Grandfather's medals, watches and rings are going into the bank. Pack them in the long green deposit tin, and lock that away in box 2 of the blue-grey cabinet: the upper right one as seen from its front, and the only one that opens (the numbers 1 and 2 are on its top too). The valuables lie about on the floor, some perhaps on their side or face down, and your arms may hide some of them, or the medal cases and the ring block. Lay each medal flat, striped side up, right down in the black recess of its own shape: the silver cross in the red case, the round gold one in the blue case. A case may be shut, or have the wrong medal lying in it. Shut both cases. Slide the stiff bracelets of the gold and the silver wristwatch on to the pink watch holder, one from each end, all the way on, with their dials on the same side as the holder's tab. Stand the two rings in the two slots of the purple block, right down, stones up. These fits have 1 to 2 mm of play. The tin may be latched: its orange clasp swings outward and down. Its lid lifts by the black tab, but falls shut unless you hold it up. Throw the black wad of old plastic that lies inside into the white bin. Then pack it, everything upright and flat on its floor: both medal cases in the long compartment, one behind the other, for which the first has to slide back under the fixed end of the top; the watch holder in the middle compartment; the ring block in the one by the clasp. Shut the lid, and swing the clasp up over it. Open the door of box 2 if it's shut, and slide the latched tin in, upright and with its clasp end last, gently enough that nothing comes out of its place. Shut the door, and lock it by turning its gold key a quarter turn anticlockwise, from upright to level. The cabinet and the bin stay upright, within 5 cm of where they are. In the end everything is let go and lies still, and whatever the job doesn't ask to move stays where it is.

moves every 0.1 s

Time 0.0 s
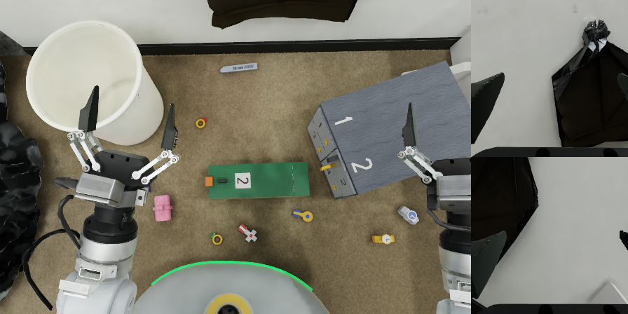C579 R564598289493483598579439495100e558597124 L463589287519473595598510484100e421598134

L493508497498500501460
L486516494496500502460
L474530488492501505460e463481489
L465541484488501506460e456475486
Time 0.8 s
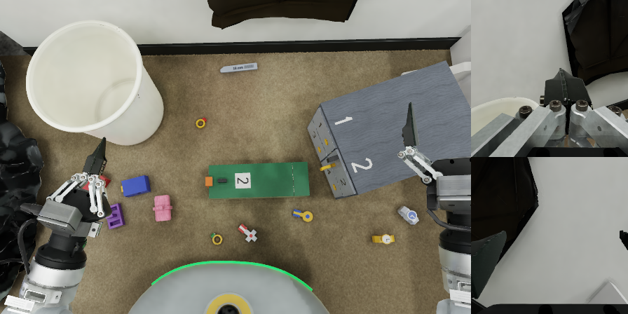C579 R564598289493483598579439495100e558597124 L439616277523501597595520477000e400583127

L454552478485501508500
L454552478485501508500
L454552478485500508500e484483497
L454552478485500508500e486486499
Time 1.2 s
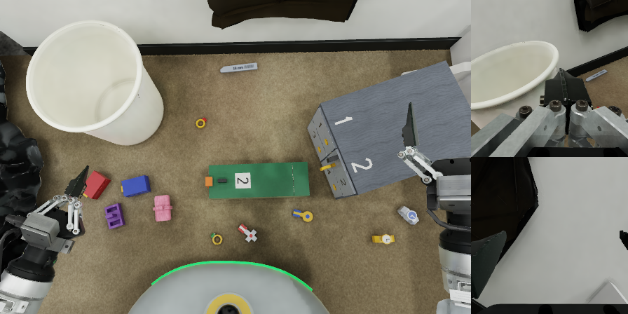C579 R564598289493483598579439495100e558597124 L424634271524521595592525471000e392576126

L453551478486500507500
L452551478486501508500
L454552478485501508500
L454552478485500508500
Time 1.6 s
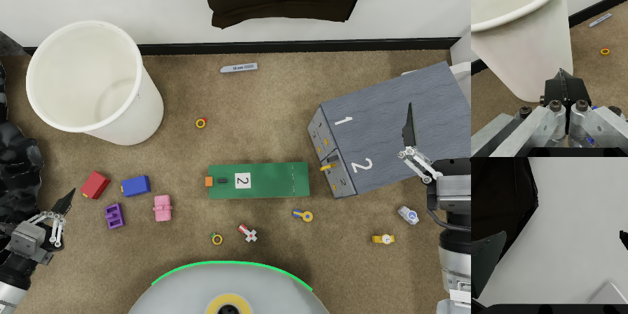C579 R564598289493483598579439495100e558597124 L403658262521545587588529464000e385571129

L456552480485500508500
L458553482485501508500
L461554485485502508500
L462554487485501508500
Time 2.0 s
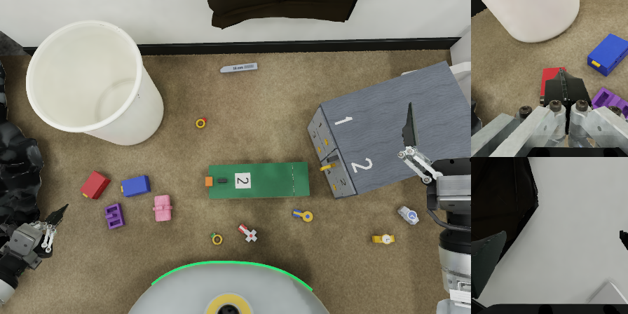C579 R564598289493483598579439495100e558597124 L387680255516564575584531456000e381572137

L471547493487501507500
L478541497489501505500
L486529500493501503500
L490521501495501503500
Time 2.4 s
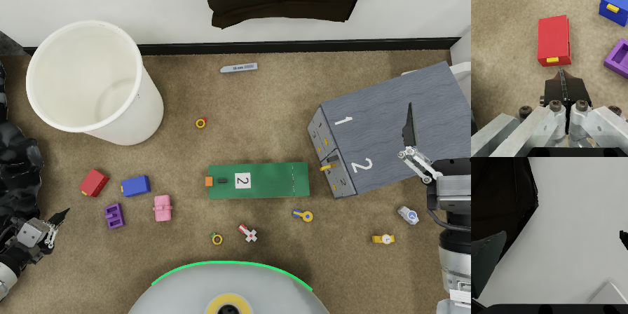C579 R564598289493483598579439495100e558597124 L380693254512574566581531451000e380577145

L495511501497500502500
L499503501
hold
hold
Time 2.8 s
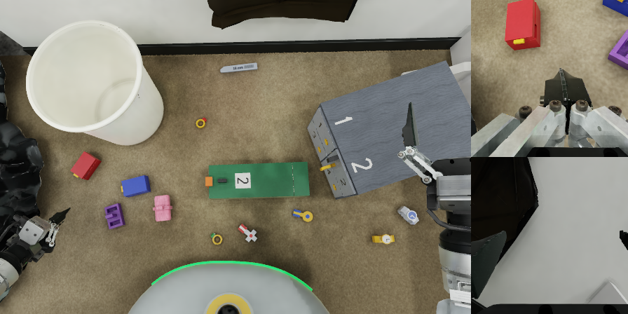C579 R564598289493483598579439495100e558597124 L379696254511576564581531450000e380578147

hold
hold
L502502508497498500540
L503502516495495499540
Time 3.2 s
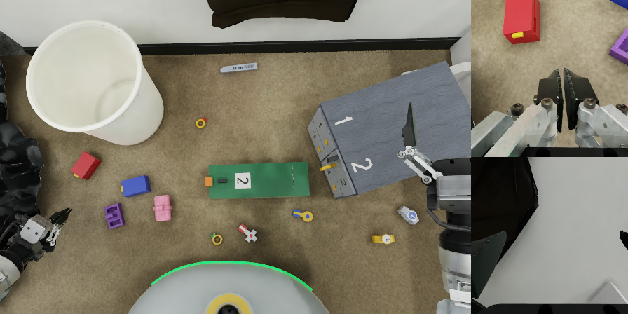C579 R564598289493483598579439495100e558597124 L378698255509579561582529451018e380578149

L506498535491494498540
L506499545486493498538
L502491557484496500525
L496488559481498501513
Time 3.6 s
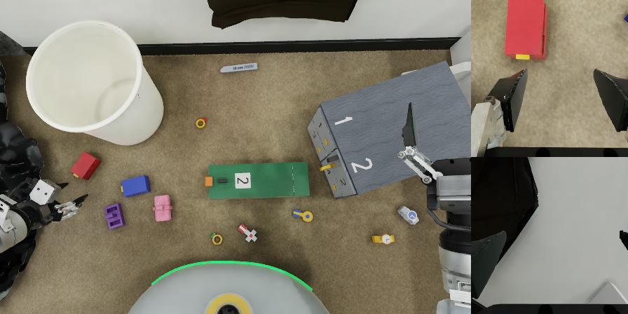C579 R564598289493483598579439495100e558597124 L381699270505591540586517452064e379582164

L491488551482500502500
L490490541485502501500
L491496523490502500500
L491499514494501499500
